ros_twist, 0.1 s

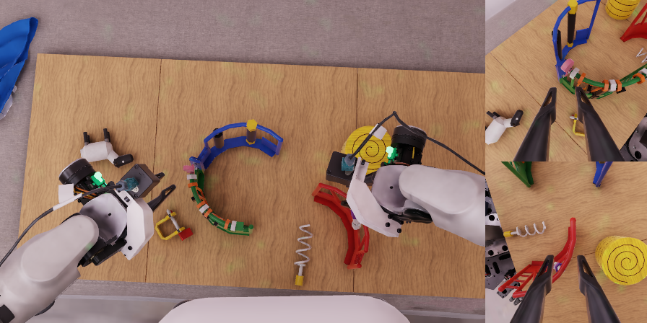R 255 -117 156, 10 47 -88, 94 -34 -8, 22. L 271 127 169, 50 -58 -64, -76 -65 0, 19. Camera 141 26 1058, 18 0 -98, -3 -100 0

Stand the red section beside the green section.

right_twist: {linear: {x: 0.007, y: 0.016, z: -0.011}, angular: {x: -0.25, y: 0.05, z: 0.05}}
right_gripper: {position: 0.023}
left_twist: {linear: {x: 0.000, y: 0.000, z: 0.000}, angular: {x: 0.00, y: 0.00, z: 0.00}}
left_gripper: {position: 0.019}
